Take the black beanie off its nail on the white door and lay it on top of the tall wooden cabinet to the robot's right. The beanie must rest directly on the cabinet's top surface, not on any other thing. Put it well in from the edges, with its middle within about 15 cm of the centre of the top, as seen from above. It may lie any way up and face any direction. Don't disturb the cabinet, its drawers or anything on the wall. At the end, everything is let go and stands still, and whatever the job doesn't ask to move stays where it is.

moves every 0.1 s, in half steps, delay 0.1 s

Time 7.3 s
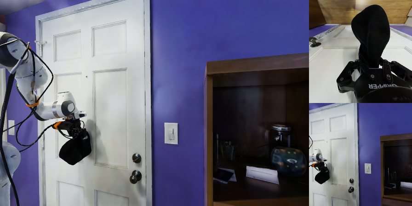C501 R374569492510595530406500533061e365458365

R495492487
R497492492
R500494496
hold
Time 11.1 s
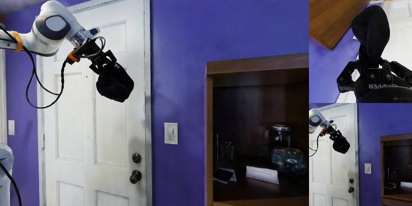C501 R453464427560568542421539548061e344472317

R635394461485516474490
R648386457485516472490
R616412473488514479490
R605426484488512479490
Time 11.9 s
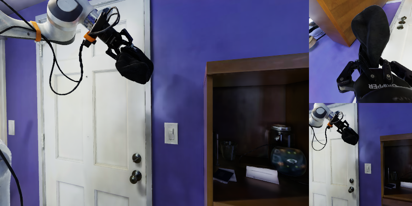C501 R476447417571562533431552550061e350466326

R537474510495504489490
R533476510495504489490
R533476510495504489490
R529480509497504490490
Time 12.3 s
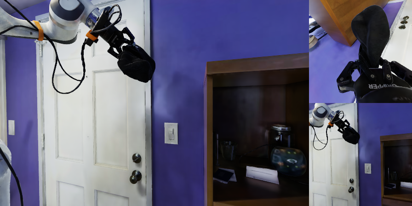C501 R478445417573561532433554550061e351465327

R519488510497504494490
R509494507
R500496504
R496498500
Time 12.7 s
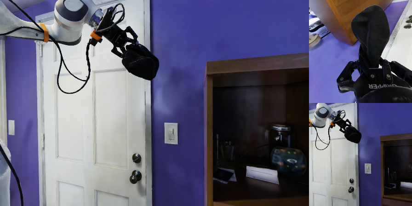C501 R481444418575559529435557550061e352464330

R494500497
R495502495
R495502495
R494502497
R494502497
R494504497
R494504497
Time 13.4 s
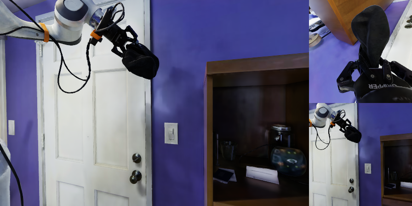C501 R481443418575559529436558550061e352464331

R496506498
R496506500
R496508500
R498508500
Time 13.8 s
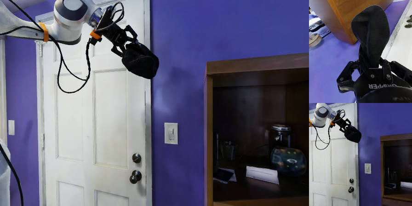C501 R481443418576559529436557551061e352464330

R498506500
R498504500
hold
hold
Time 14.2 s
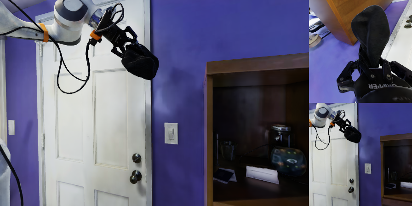C501 R481444418575559529436557551061e352464330

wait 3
R527490493496502496490
R556482486493504491490
R600472475487506486490
R638464470484508482490
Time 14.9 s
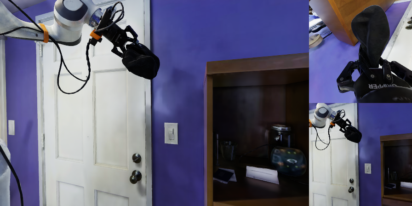C501 R484443416577558526438560551061e354463332

R667460467478508477490
R679458466474508477490
R683462469473508477490
R683464469472506479490
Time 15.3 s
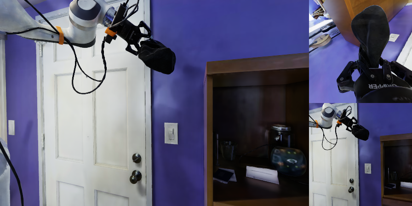C501 R502441410583553518445568548061e360460337

R683468469470506478490
R683470467468506478490
R681474467468506478490
R681478467468506478490
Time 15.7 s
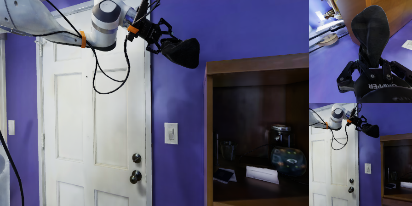C501 R528440403588547508454579540061e374458349

R681486467466506478490
R681490467466504480490
R681500469468504480490
R681504471468504480490
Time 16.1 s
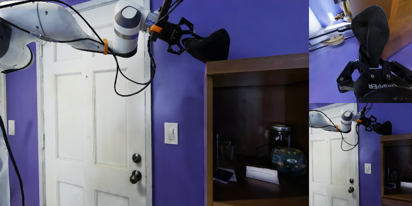C501 R548441397591541499461587531061e387459358

R676514472468504482490
R674522474468504482490
R655528480476504485490
R639532484483502488490
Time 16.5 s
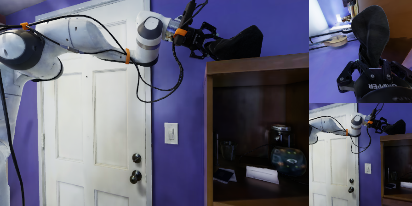C501 R570448391593536491466592521061e403466368

R610528493489500491490
R587520496493500491490
R562512503495498491490
R548506506497498494490
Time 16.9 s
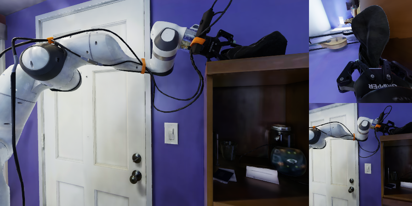C501 R584455387593534487469593518061e416473372

R536508506498496496490
R530510505
R523510507
R521508508
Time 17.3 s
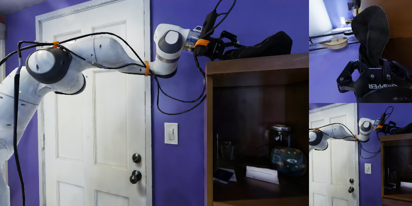C501 R587456387594532487471594517061e419476373

R519508508
R519508508
R519508508
R517508508
R517508508
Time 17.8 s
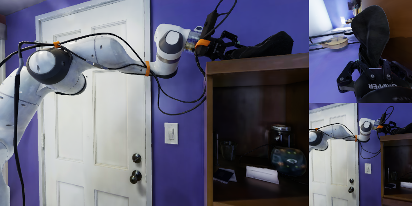C501 R588456387594531487471594517061e420477373

R513508508
R507506505
R504506504
R500504502
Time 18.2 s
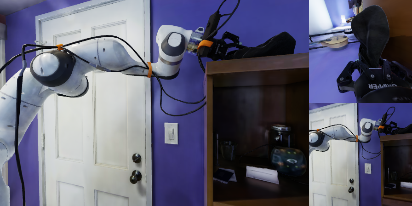C501 R590456388594531488471595516061e422478373

R498504502
R496504502
R496504502
R496504502
R496504502
R496504500
R496504500
R496504500
R496504500
R494504499500502502515
R494502499500502502515
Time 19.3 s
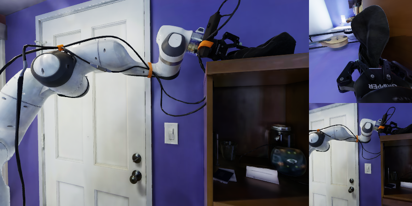C501 R590456388595531488471594516061e422479373

R490502501500502502528
R488498501500502500521
R472484499500500498513
R456478495
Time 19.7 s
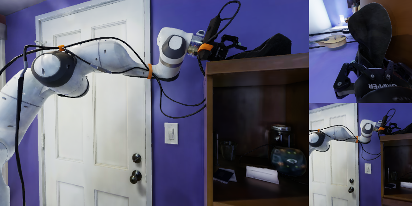C501 R590460390594533489469594516086e422478374

R428464494500502502500
R406456495500502504500
R394442496501502508500
R390438491503502512500
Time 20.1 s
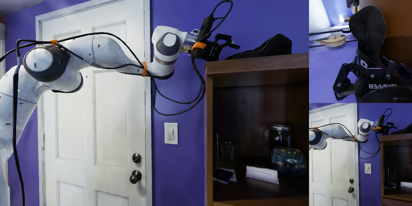C501 R583457392593534489468593516088e415473373

R405438487503504512500
R423442483501504512500
R452460482497504508500
R474474483496502504500
